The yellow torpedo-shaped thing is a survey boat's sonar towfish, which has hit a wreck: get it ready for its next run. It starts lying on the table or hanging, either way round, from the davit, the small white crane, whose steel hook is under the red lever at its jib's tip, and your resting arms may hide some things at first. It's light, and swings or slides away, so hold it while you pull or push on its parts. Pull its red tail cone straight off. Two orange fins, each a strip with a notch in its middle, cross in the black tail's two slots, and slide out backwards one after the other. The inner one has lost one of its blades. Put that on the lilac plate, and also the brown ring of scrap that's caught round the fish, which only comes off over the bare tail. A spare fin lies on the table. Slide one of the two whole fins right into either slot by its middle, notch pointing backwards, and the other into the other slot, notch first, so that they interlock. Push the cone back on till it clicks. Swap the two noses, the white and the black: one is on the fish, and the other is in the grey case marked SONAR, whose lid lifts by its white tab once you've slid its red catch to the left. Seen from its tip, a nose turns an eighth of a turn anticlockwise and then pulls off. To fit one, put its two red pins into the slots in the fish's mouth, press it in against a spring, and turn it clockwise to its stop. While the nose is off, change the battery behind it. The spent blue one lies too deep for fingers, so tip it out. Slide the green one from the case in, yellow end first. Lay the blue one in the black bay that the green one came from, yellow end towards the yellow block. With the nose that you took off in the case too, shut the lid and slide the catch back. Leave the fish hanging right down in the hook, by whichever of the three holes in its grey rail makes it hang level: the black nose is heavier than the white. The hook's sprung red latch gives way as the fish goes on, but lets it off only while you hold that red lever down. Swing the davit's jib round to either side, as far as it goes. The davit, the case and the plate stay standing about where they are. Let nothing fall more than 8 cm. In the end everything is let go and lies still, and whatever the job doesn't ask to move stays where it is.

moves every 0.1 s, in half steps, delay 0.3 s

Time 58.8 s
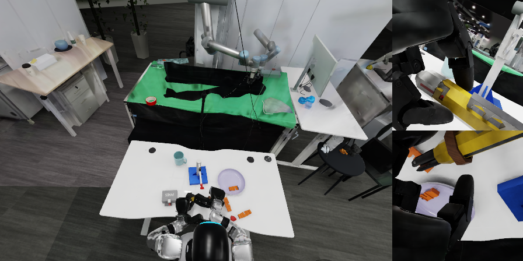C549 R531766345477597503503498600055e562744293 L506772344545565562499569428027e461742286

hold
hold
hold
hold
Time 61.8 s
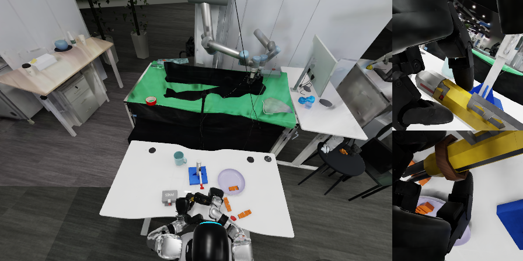C549 R531774345477597487502513599042e560743294 L506772344545565561498569428027e461742286

R545498495
R554498496
R554498498
R536498500
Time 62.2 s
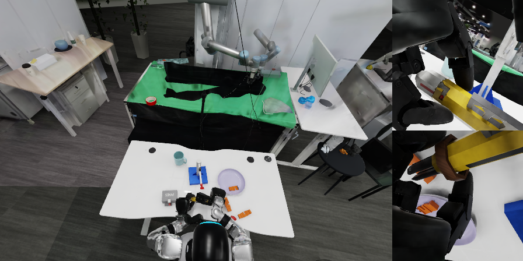C549 R535774345478597487502513599042e563743293 L506772344545565561499569428027e461742286

R530496500
R532498500
R538498499
R524498502
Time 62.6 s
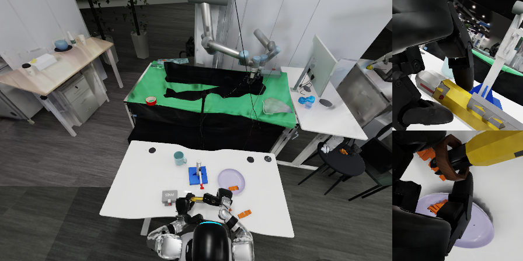C549 R544775344478597487502514599042e570743290 L506772344545565561499569428027e461742286

R518496502
R519498500
R521498499
R519498500
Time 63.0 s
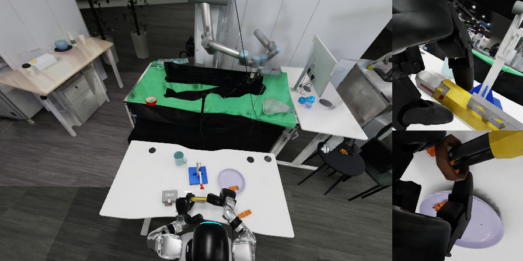C549 R549775344478597487502514599042e573742288 L506772344545565561499569428027e461742286

R517498500
R519500500
R517498500
R511498502
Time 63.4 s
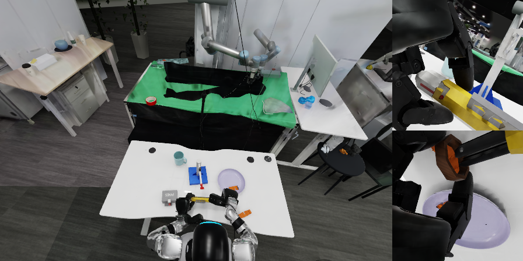C549 R552775344477596487502514599042e575742287 L506772344545565561499569428027e461742286

R507498502
hold
hold
hold
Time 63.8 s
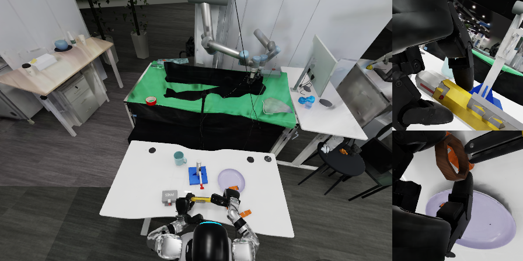C549 R555775344477596487501514599042e576742286 L506772344545565561499569428027e461742286

hold
hold
hold
hold
hold
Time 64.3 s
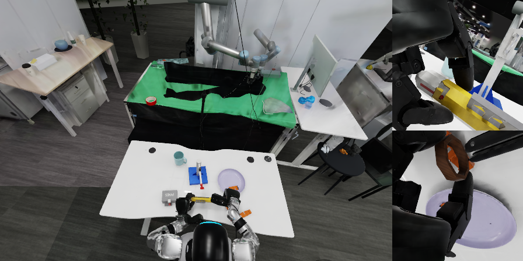C549 R555775344477596487502514599042e576742286 L506772344545565561499569428027e461742286

hold
R505494528508500497490
R512490557516500497490
R516490569516500497490
R518492570516498497490
R519490572516498497490
R516488569516498497490
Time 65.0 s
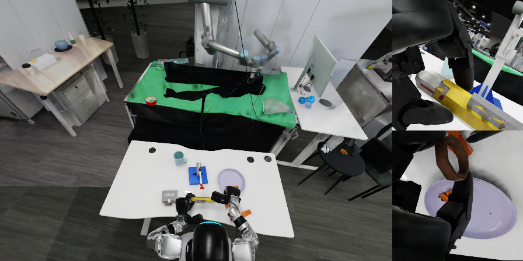C549 R557773351479597494502506600042e576740290 L506772344545565561499569428027e461742286

R515494567516500499490
R515500562516500499490
R513504555515498499490
R509516539514498497490
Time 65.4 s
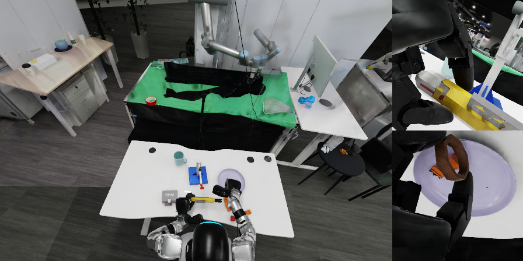C549 R559771362481598503501497600042e574738296 L506772344545565561499569428027e461742286

R505524526514498497490
R502526518514498497490
R501514515510498499490
R497510510
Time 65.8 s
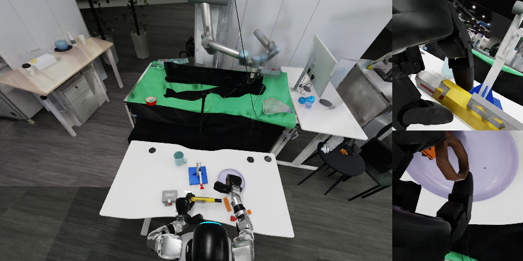C549 R562773370482598512500488599042e571736300 L506772344545565562499569428027e461742286

R496510508
R494512506
R496512506
R495506504
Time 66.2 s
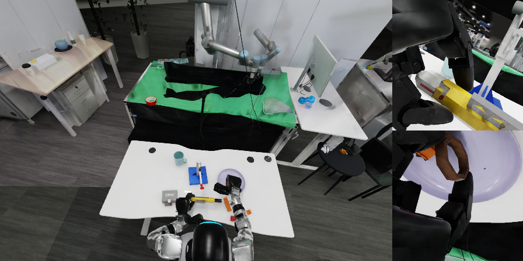C549 R562777371484597517499483599042e569736301 L506772344545565562499569428027e461742286

R495506504
R494506506
R495504504500500500516
R495498504500500500516
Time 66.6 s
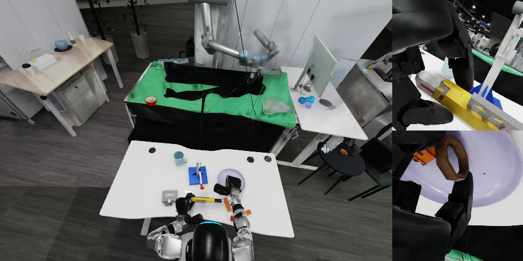C549 R562779371484597517499483599042e568736302 L506772344545565562499569428027e461742286

R496494506500498500514
R495496504500498500509
R495498504500498500507
R497498503500500500506
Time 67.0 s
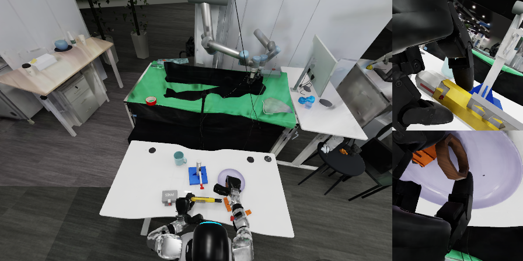C549 R562780372484597517500483599044e567735303 L506772344545565562499569428027e461742286

R496498501500500500506
R496498501500500500505
R498498501500500500505
R498500501500500500505
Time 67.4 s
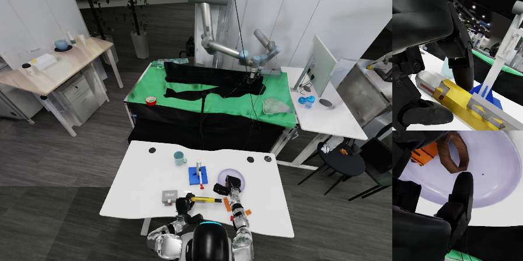C549 R562780372483597517499483599047e567735303 L506772344545565562499569428027e461742286

R498500501500498500505
R500500500500500500505
R500500500500500500505
R502500499500500500505
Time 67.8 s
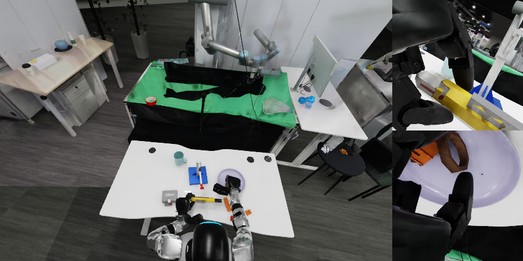C549 R562780372483597517499483599048e567735303 L506772344545565562499569428027e461742286

R502500499500500500505
R502500499500500500505
R502488499500500500505 L489496504494508500490
R503476497500500500505 L476492510490514501490
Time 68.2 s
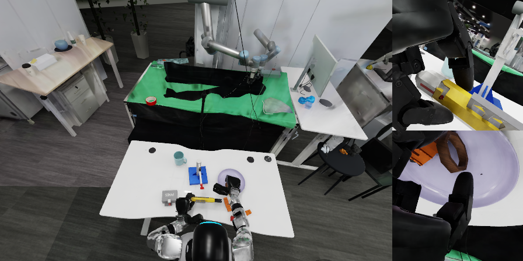C549 R562780372483597517499483599048e567735303 L506772344545565562499569428027e460741287

R503468497500500500505 L469490513485518501490
R501466497 L469488513485518499490
R504466488500484494494 L480492509489512498490
R510468475498470488494 L491494505494504496490
R512472466499458484500
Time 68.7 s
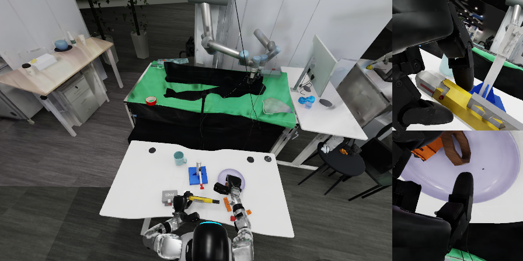C549 R562776372482597516499483599048e570736301 L502771345548569554490565425027e456738288

R503476465499454485500 L495498504
R504484463499454485500 L495498504
R505488460499454485500 L495498504
R509492459500456487500 L495500504
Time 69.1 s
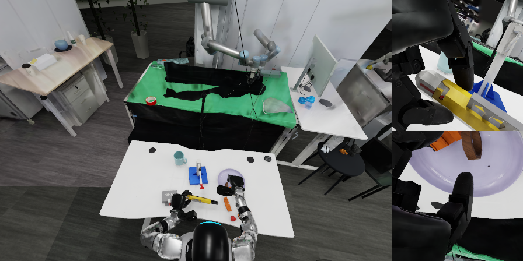C549 R565771367487598513482485597047e577735298 L501770345551570550488563423027e454736288

R508496457502456487500 L496502501
R508500457502456489500
R508502457502456489500
R509506459502456489500
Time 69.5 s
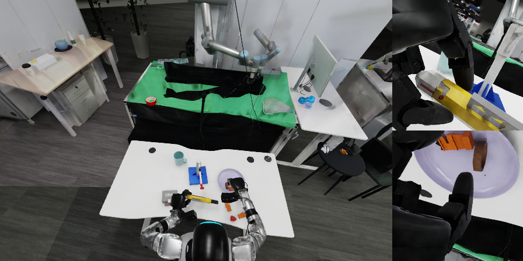C549 R567770360494599509455489589047e584732293 L501770346551570550489563423027e454736289

R511508458504456488500
R511512458505456490500
R513516457503458490500
R511520458503458490500
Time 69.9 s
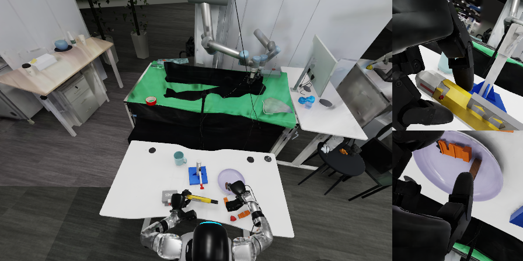C549 R568770353499599510432492572046e589728290 L500770346551570550489563423027e454736288

R510520461502458489500
R509518465502458489500
R507520466502458489500
R505524466503458490500
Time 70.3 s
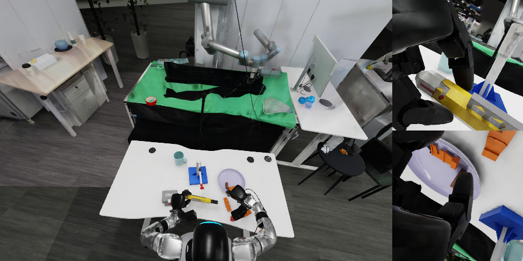C549 R568773345502599513414496550046e592725289 L500770346551570550489563423027e454736288

R505524466503458490500
R502526470501458491500
R500526470501458491500
R497526473501462491500
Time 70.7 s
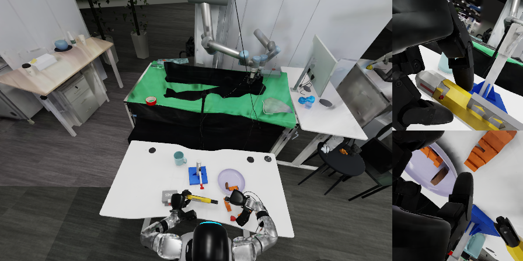C549 R568776339504599516403500525046e592723290 L500770346551570550489563423027e454736288

R496524476499468492500
R496520482500474494500
R499512492501486496500
R502512493499488496500
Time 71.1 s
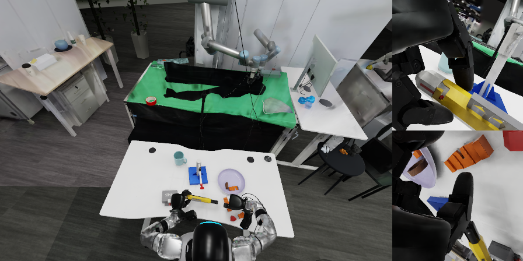C549 R567780333504598519400505496046e591723293 L500770346551570550489563423027e454736288

R499510496499488498500
R496512495499484498500
R497514492501484496500
R500512494501488496500
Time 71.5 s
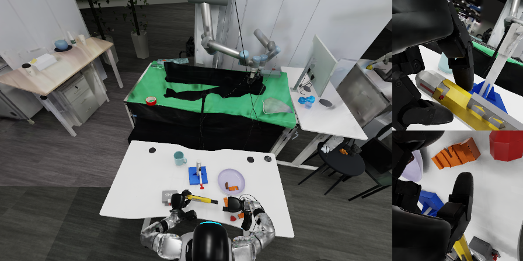C549 R565782332504598520401507484046e590723294 L500770346551570550489563423027e454736288

R503508497499494498500
hold
R504502501
R506502500
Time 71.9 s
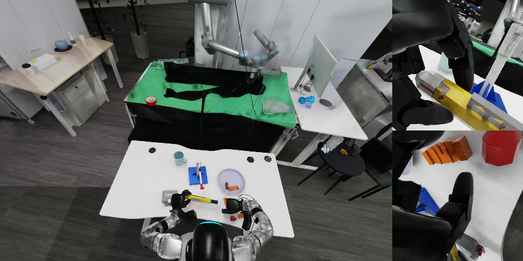C549 R564784331504598520404509475046e589724296 L500770346551570550489563423027e454736288

R504500501
R504500501
hold
hold
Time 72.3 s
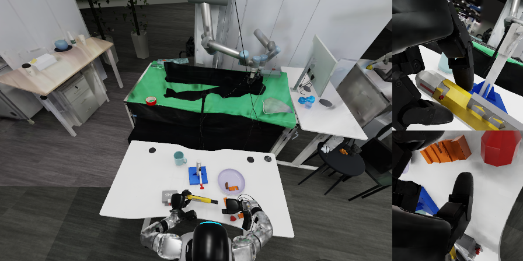C549 R564784331504598520404509475046e589724296 L500770346551570550489563423027e454736288

hold
hold
hold
R499508504502500499500
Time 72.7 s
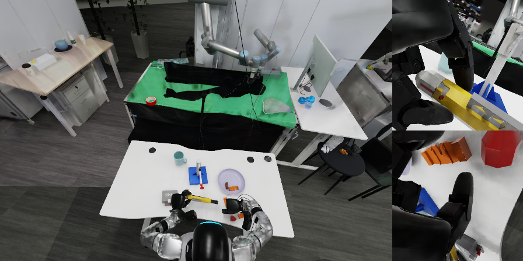C549 R565784331504598520403509476046e589724296 L500770346551570550489563423027e454736288

R496514508504500501500
R496518508
R496518506504496499500
R497516503
R499516503
R499514504504498499500e492496513
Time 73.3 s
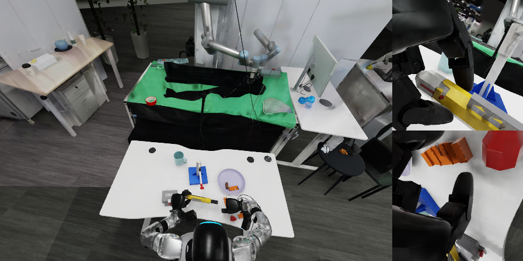C549 R564786332503598522403508477046e587725297 L500770346551570550489563423027e454736288

R499510504504498499460e494492513
R501508502502500499460
R502506499499500498466
R500504500499498498481
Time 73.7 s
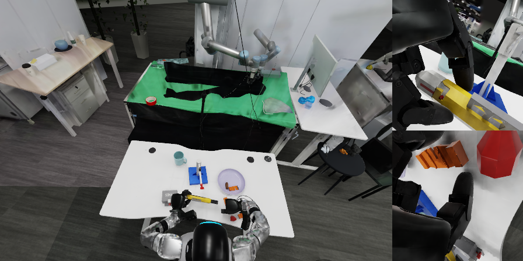C549 R564788332503597523403508476041e586726298 L500770346551570550489563423027e454736288

R499504498499498498481
R497504499499498498481
hold
hold
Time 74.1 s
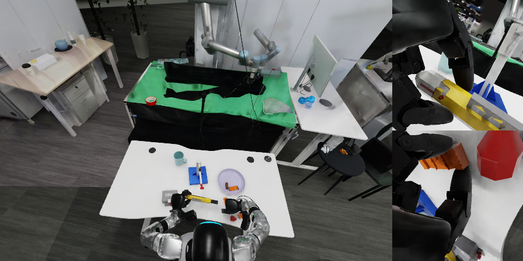C549 R564788333502597523403508476023e586725299 L500770346551570550489563423027e454736288

hold
hold
R499484498
R501466497
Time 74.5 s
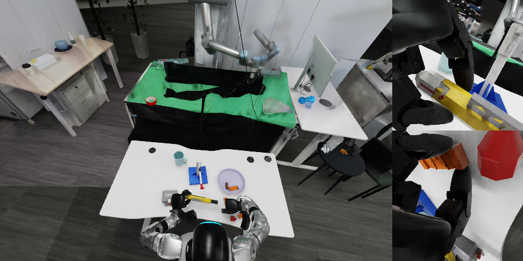C549 R564788333502597523403508476023e586725299 L500770346551570550489563423027e454736288

R496456489498506513490
R488454485499514528490
R468454488498524530490
R454450491497530529490
R437444501495534517490
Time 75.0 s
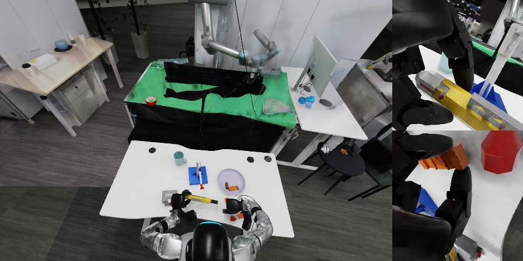C549 R565784330501598521402505479023e590722296 L500770346551570550489563423027e454736288

R430440505494536506490
R434438504494534496490
R446440498492532488490
R468456499495520491490
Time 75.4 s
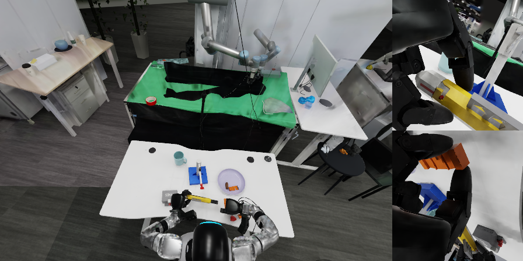C549 R558779328497598518400498495023e593721291 L500770346551570550489563423027e454736288

R479472501498508501490
R495486504
R498490505
R498490505
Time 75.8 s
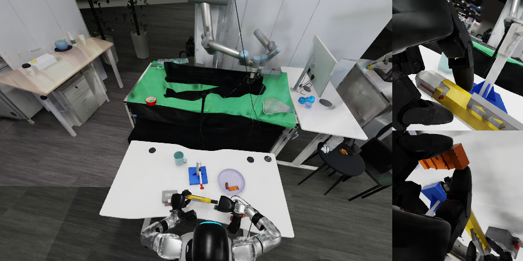C549 R550772328506599513401505511023e595720289 L500770346551570550489563423027e454736288

R498490505
R497490503
R496494501
hold
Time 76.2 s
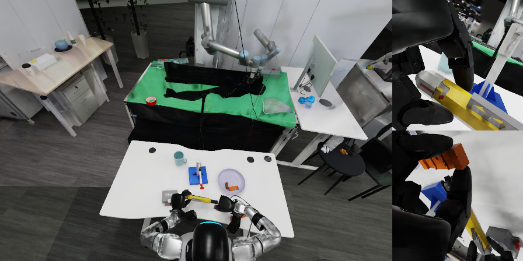C549 R550771328506599513401504511023e595720289 L500770346551570550489563423027e454736288

hold
hold
R492502503503500501490
R487504505
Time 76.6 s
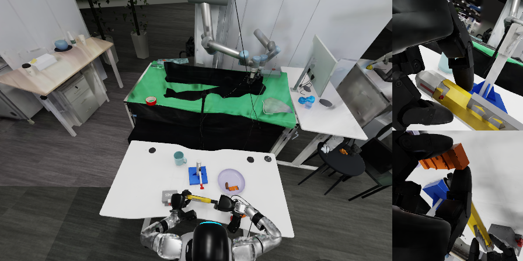C549 R550770328505599514401503511023e595720288 L500770346551570550489563423027e454736288

R485504505503502503490
R487506507
R493504505
R495504504
R498502505
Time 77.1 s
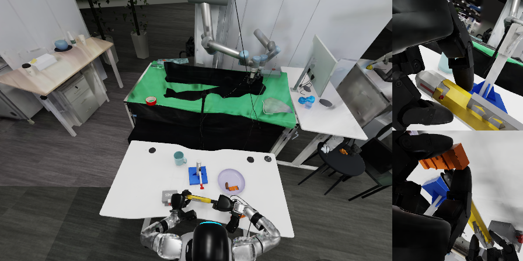C549 R547770329502599514401501512023e594721289 L500770346551570550489563423027e454736288

R493502505
R492502503
R491502503
R492500503
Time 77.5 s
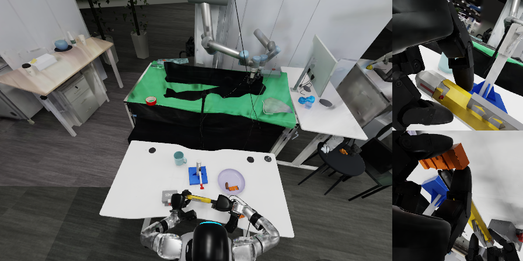C549 R546771329502599515401500512023e593722289 L500770346551570550489563423027e454736288

R496500501
hold
hold
hold
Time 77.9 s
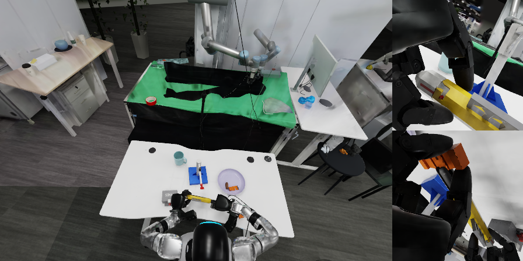C549 R545771329502599515401500512023e593723290 L500770346551570550489563423027e454736288

hold
R491502503502500499490
R479500505
R468500507
R468498505
R474500505
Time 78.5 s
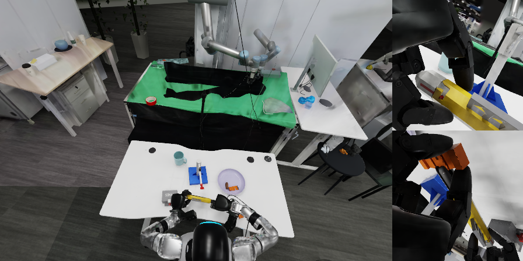C549 R544771330502599515401501512023e592723290 L500770346551570550489563423027e454736288

R480500503
R482500504
R484498503
R484498501
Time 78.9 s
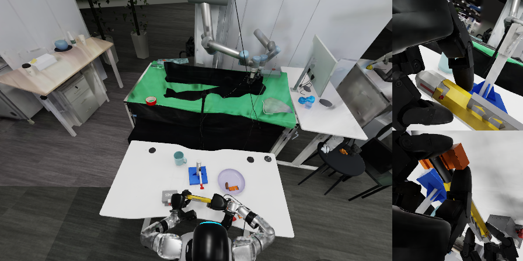C549 R539771331502599515401500512023e590725292 L500770346551570550489563423027e454736288

R484498503
R482498502
R486500503
R494500502
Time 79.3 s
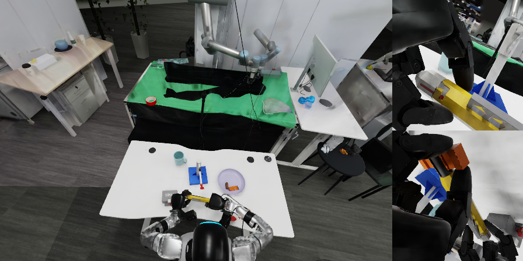C549 R536770331503599515401501513023e589726293 L500770346551570550489563423027e454736288

R494500500
R496498499
R496498499
R496498499
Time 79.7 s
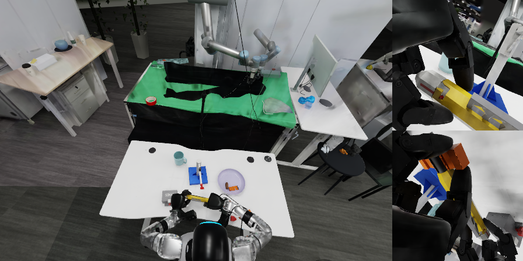C549 R535770331503599515401501513023e588727294 L500770346551570550489563423027e454736288

R496498499
R496498501
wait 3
R497500499501500502525
R497498499501500502525
R497498499500500500520
R506502500501502497513
R508484497501502496510
R504464494501502497508
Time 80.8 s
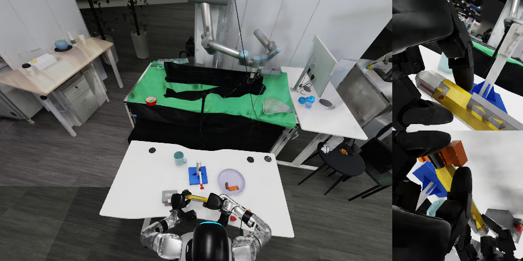C549 R533770331501599516401500512030e588727294 L500770346551570550489563423027e454736288

R523456500497516503506 L497500499485502505490
R539456510494530508506 L497500497470504511490
R560472513493542511505 L492500496460504514490
R565484509493544511505 L490500497458502513490
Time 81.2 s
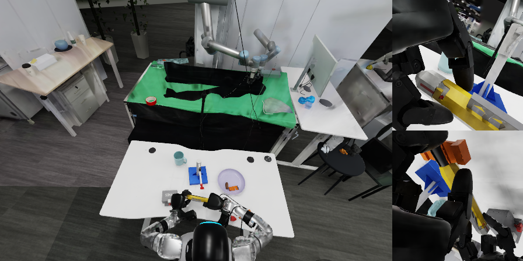C549 R534767331503599517401501513036e589726293 L500770346551571549489562422027e454736289

R573498508494544508505 L490502495458502513490
R577504507497544510505 L490502495458502513490
R553504507498530507505 L490500497473500507490
R554512504499528504505 L489500498475500507490
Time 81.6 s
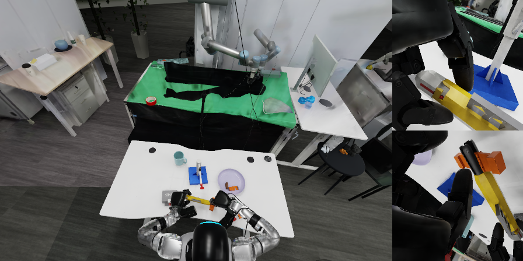C549 R546763332502599511407498537037e594722287 L499770344546584527482539410027e451732291

R563520504498528505505 L489500498473502507490
R570524499496530501505 L489498500475502507490
R570526501497530503505 L489498500475500507490
R574532500497530503500 L489498500473500507490
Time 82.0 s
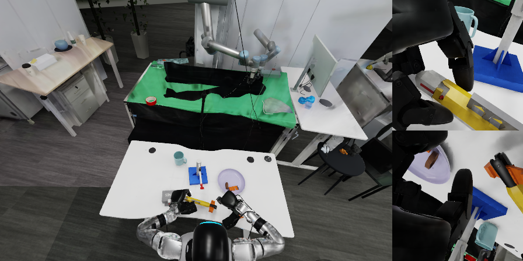C549 R553765332500600509414495551037e597720282 L499771343543589512479523405027e450729293

R578534500496532501500 L488496502473500507490
R580536498496530499500 L489498500472500505490
R582538497496532499500 L489500500472498505490
R585540496494532500500 L488498502473498507490
